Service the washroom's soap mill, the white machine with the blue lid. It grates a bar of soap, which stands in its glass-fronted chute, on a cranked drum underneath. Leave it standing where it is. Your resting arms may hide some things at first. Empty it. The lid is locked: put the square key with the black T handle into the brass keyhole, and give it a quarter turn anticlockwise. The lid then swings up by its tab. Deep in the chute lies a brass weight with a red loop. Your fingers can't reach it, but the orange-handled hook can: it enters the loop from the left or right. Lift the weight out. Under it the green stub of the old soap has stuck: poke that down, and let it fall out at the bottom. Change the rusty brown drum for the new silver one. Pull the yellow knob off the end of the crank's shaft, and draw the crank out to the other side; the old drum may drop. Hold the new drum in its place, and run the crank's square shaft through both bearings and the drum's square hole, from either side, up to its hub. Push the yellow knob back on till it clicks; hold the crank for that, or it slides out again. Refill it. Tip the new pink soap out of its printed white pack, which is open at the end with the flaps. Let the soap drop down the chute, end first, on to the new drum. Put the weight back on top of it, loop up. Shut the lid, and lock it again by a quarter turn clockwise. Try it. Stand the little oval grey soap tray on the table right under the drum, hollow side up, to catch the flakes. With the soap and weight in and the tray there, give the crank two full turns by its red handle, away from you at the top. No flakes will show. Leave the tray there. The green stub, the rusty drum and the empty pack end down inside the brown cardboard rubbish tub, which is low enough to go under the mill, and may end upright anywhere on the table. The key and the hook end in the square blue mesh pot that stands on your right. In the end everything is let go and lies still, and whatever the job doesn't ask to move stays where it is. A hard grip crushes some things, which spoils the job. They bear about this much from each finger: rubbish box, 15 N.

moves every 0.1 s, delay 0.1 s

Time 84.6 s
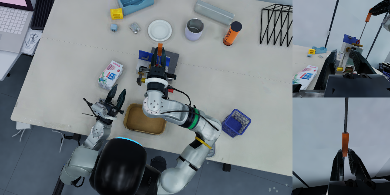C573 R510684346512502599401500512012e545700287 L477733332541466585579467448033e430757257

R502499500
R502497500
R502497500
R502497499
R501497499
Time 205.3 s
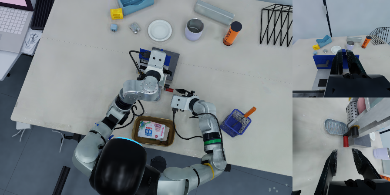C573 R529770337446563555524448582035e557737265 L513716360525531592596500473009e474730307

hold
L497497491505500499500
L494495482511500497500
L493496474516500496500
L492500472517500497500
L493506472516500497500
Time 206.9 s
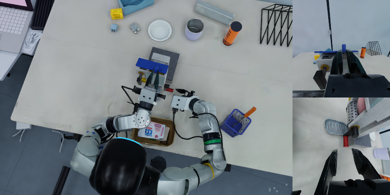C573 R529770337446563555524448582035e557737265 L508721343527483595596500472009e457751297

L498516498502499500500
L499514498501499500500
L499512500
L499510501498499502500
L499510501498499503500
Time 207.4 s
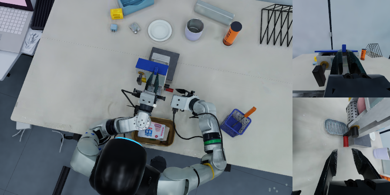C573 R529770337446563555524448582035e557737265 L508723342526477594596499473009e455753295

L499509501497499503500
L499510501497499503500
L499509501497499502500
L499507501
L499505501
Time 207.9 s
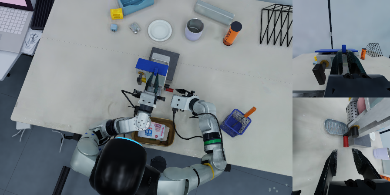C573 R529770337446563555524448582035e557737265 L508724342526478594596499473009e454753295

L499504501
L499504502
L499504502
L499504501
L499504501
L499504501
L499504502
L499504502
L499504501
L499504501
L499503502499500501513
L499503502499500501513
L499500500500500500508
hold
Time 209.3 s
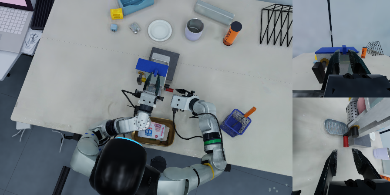C573 R529770337446563555524448582035e557737265 L508725342526480594596500473020e454753294

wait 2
L501501502
L502502503
L501502503
L500502503
L500501502
L500501502
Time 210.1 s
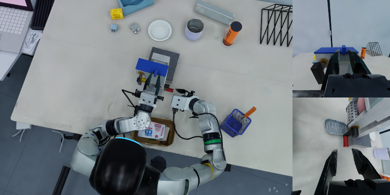C573 R529770337446563556524448582035e557737265 L508725342527479594596499472021e454754294

L500501502
L500501502
L500501502
L500501502
L500501502
L500501502
L500501502
L500501502
L500501502
L500501502
L500501502
L497499491502499500513
L493496480503499499513
L488498472507500496507
L483494469513499491500
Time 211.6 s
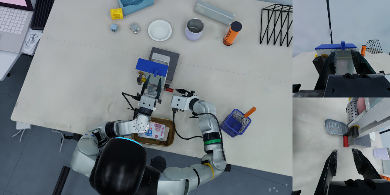C573 R529770337446563556524448582035e557737265 L507728339527481594596501473033e452755292

L479498473515500488500
L479501477515501487500
L484499485512501490500
L487499493509501492500
L487501499507501493500
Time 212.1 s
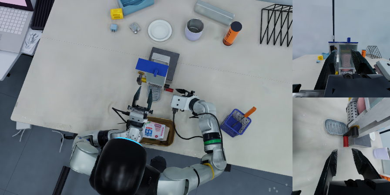C573 R529770337446563556524448582035e557737265 L499731331524465591596497473033e443757287

L487503502505500494500
L492499501504501495500
L493498501504500496500
L492498502504500496500
L492499502503500496500
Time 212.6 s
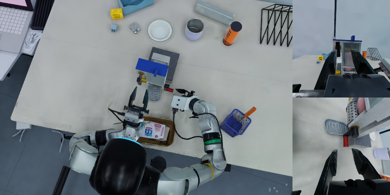C573 R529770337446563556524448582035e557737265 L495734331522460589596493473033e439757286

L492498502503500496500
L492498502503500496500
L492499502503500497500
L494498502503500497500
L497496500503500497500
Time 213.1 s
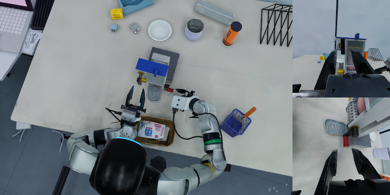C573 R529770337446563556524448582035e557737265 L492737333521458588596492473033e437756285

L498494499503501497500e501502496
L499493499503501497500
L499493499503500497500
L499492499503500497500
L499494499
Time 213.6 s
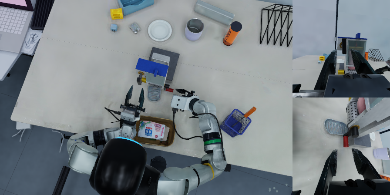C573 R529770337446563556524448582035e557737265 L491737333521457588596492473033e436756284

L499496499
L500497499
hold
hold
hold
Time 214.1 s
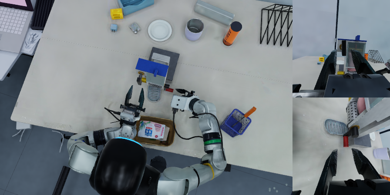C573 R529770337446563556524448582035e557737265 L491736333521455587596491473033e437756285

hold
L501498505
L502497510
L502498512498500500500
L502501509
L501501507
L502500508
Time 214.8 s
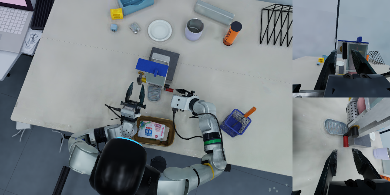C573 R529770337446563556524448582035e557737265 L492734336520455587596490473033e438756286

L502500509
L502500510
L501500509
L501500506499499501466
L500501503499499501466
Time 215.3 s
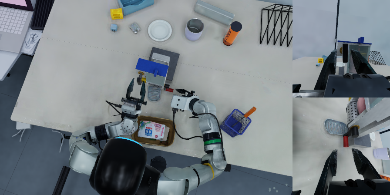C573 R529770337446563556524448582035e557737265 L492733339520455587596490473026e439755288

L500502502499500501481
L500502502499500501489
L500501501499500500489
L500501501499500500489
hold
hold
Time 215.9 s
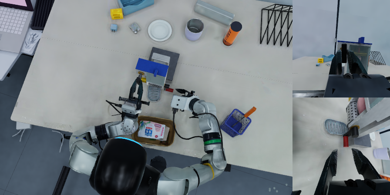C573 R529770337446563556524448582035e557737265 L493733339520456587596490473012e438755288

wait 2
L501501501503500512490
L501501501506500523490
L501501501508500530490
L502501501508499531490
L502501501508499531490
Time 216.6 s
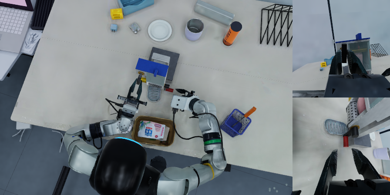C573 R529770337446563556524448582035e557737265 L493733339532456584595516472012e433752290

L501502501509499532490
L501502501509499532490
L501502501509499532490e485484504
L501502501509499532490e487484504
L500502502509499532490
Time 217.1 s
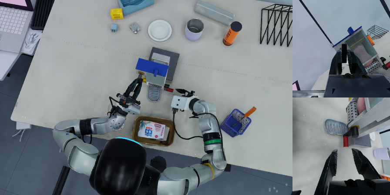C573 R529770337446563556524448582035e557737265 L494733339551465579577560477012e425744294

L500503502509500532490
L500503502508500532490
L500503502509499532490
L500503502509499532490
L499503502509499532490
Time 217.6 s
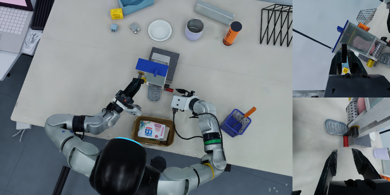C573 R529770337446563556524448582035e557737265 L494734339565483574540591487012e421734298

L498503502508499532490
L498503502509499532490
L497504502509499531490
L497504502506499520490e501491504
L497503502503499509490e500500500
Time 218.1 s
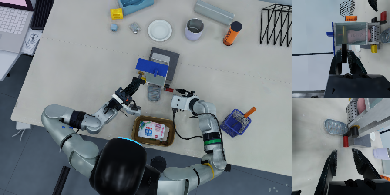C573 R529770337446563556524448582035e557737265 L495734338569505573494600499012e422724303

L498501502501499503490
L498501502
L498501502
L498501502
L498501502
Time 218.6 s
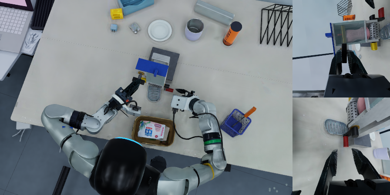C573 R529770337446563556524448582035e557737265 L495734338568507573490599501012e422724303

L498501502
L498501502
L498501501
L498501501
L498501501
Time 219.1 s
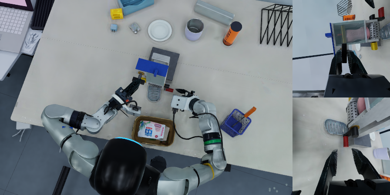C573 R529770337446563556524448582035e557737265 L495734338568506573489599501012e422724303

L499501501
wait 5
R497503505
R495506508500501499500
R494509509
R497508505
R498506504
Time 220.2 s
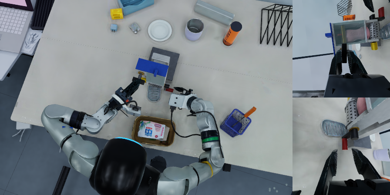C573 R527771339446563556524448582035e555738267 L495734338568506573489599501012e422724303

R497506504
R495506505
R496506505
R496506506500499498500
R496505504
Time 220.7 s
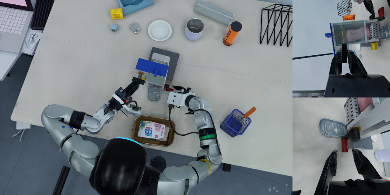C573 R526773342447564556524448582035e554739269 L495734338568506573489599501012e422724303

R498504501500499499471
R499502500500500500471
R498502500500500500484
R498502500500500500492
R498501500500500500492
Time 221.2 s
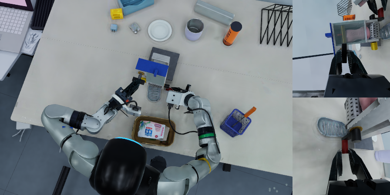C573 R525774342448564556524447582015e553739270 L495734338568506573489599501012e422724303

R498501499500499500492
R498502499
R498501499
R499501499
R498501499
R498501499
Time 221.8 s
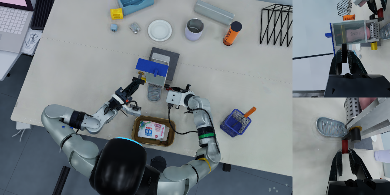C573 R525774343448564557524447581015e553739270 L495734338568506573489599501012e422724303

R499501499
R499501499
hold
R497500494
R496499489
R495496486
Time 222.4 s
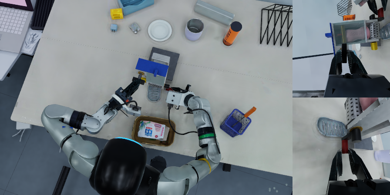C573 R525774342448564557523446581015e553739270 L495734338568506573489599501012e422724303

R495494486
R495491487
R496488488
R496486490
R497484492
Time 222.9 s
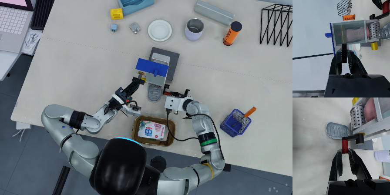C573 R523771336448564557523447582015e556738265 L495734338568506573489599501012e422724303

R497482495
R498480497
R499479500
R500477503
R501478507
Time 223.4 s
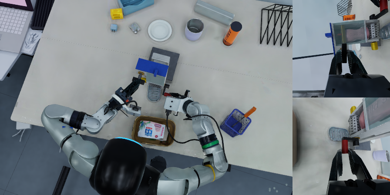C573 R523767334448565555523449582015e558736263 L495734338568506573489599501012e422724303

R501478509
R502478512503500501490
R503478515504501501490
R504479519505501501490
R504480523506502501490
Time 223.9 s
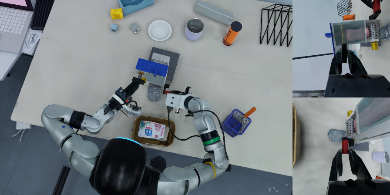C573 R523762335447568550521453586015e558734267 L495734338568506573489599501012e422724303

R506483526507503501490
R507489527506505501490
R504501515
R504502514
R503505513
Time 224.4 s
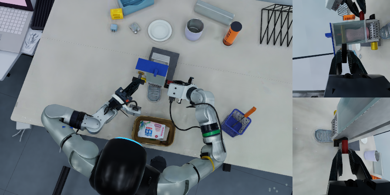C573 R526757344448565556524448582015e556732273 L495734338568506573489599501012e422724303

R503506513
R503508512
R503509510
R502510508
R502511507
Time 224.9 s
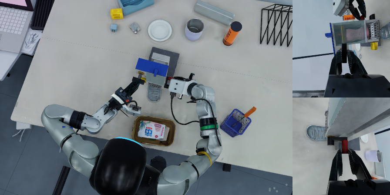C573 R527761349448565556524448582015e553732277 L495734338568506573489599501012e422724303

R501512505
R501511504
R500511501
R500512499
R499511497
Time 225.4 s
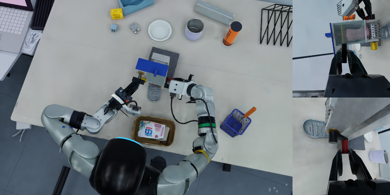C573 R527767350448565555523449583015e550734279 L495734338568506573489599501012e422724303

R499510496
R499509494
R498507494
R497507490
R497507488
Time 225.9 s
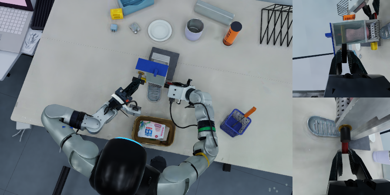C573 R526772347447564556523448582015e551737275 L495734338568506573489599501012e422724303

R496505487
R496503486
R496500485e504508484
R496498485e504507484
R498497490
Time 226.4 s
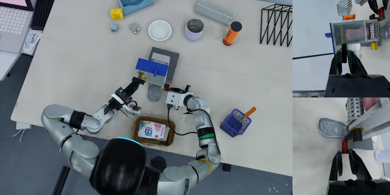C573 R525774341448564557524447581015e553739270 L495734338568506573489599501012e422724303

R499498495
R500499498
hold
hold
hold
R499496494
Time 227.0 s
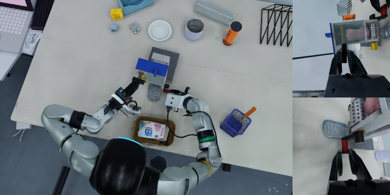C573 R524773340448564557524447582015e554740267 L495734338568506573489599501012e422724303

R497493490
R497490489
R497488491
R498486493
R498485494
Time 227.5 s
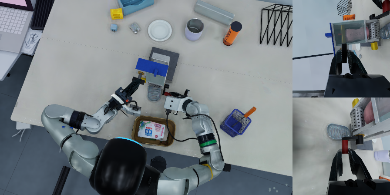C573 R523770336448564556523448582015e556739264 L495734338568506573489599501012e422724303

R499483497
R500482499
R500481502
R501480505
R502480508
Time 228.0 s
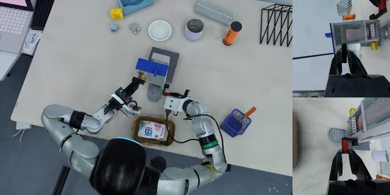C573 R523765334448565555524449583015e557737264 L495734338568506573489599501012e422724303

R503480511
R503481513503500501490
R504482516503501501490
R504483519504501501490
R505485522505502501490
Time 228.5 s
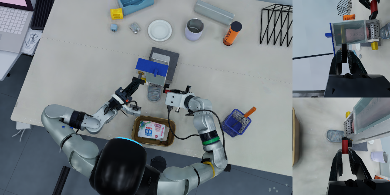C573 R523761335447567552522452585015e557735266 L495734338568506573489599501012e422724303

R506491522504503500490
R505497519
R504502516
R504504516
R504506515
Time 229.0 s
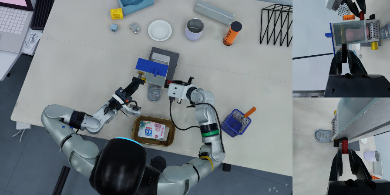C573 R526757345448564556524448582015e555733273 L495734338568506573489599501012e422724303

R503508514
R503510512
R503511511
R502512509
R502513507
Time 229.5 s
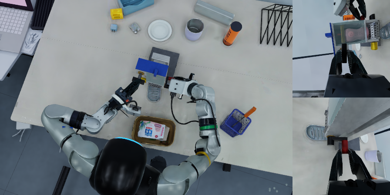C573 R527761349448564556524448582015e552733277 L495734338568506573489599501012e422724303

R501512505
R500512503
R500512501
R500513499
R499511497
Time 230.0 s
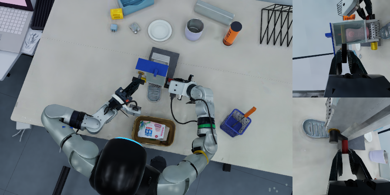C573 R527768350448565555524449583015e550735278 L495734338568506573489599501012e422724303

R499511495
R498509494
R498507493
R497506490
R497505489
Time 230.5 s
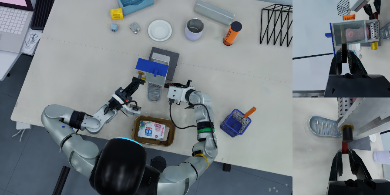C573 R526773346447564556523448582015e551738274 L495734338568506573489599501012e422724303

R497503488
R497502487
R496499487
R496496486
R496493487
